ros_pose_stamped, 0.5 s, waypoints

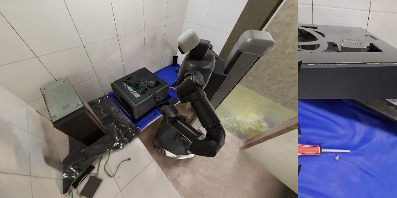R 181 -306 69, 53 -9 -84, -16 -99 0, 39. L 265 96 233, 68 -65 -33, -33 13 -93, 25. Camera 15 706 944, 29 -58 -76, -89 -45 1
right_pose: {position: {x: 0.1806, y: -0.3063, z: 0.0687}, orientation: {x: 0.956, y: -0.078, z: 0.281, w: 0.024}}
right_gripper: {position: 0.0395}
left_pose: {position: {x: 0.2652, y: 0.0963, z: 0.2330}, orientation: {x: -0.369, y: 0.728, z: -0.545, w: 0.192}}
left_gripper: {position: 0.0245}

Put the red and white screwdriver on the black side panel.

right_pose: {position: {x: 0.1980, y: -0.3097, z: 0.0186}, orientation: {x: 0.957, y: -0.096, z: 0.273, w: 0.025}}
right_gripper: {position: 0.0406}
left_pose: {position: {x: 0.2651, y: 0.0963, z: 0.2329}, orientation: {x: -0.370, y: 0.729, z: -0.544, w: 0.191}}
left_gripper: {position: 0.0239}
